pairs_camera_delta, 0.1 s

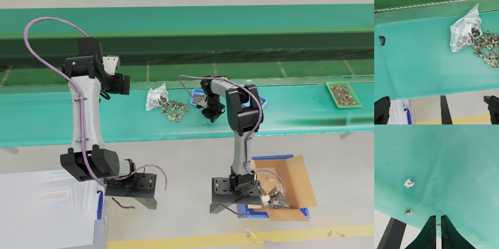R 131 -22 1002, 9 60 79, 72 -59 37, 4. L -269 -140 742, 0 0 100, 100 6 0, 90. Camera 894, 2 -48 -87

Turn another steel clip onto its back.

R: position x=+8 y=+14 z=-5 rotation rx=-5.2 ry=+5.1 rz=-1.7 grip=-3 | L: position x=+0 y=+0 z=+0
